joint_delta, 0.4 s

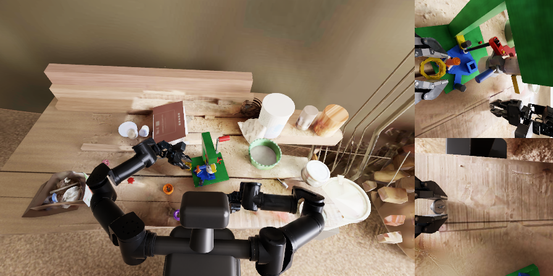R joints 129 -125 -93 -136 -29 68 25, 262 -132 19, -1 26 -96, 100 1 -1, 26. L joints -63 48 -77 -90 33 17 -60, 470 103 136, -10 -71 -70, -99 13 1, 38. Camera -110 -7 1276, 56 0 -83, 4 -100 2

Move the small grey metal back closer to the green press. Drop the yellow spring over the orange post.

R500500500500500500500486 L495415513590445444413486
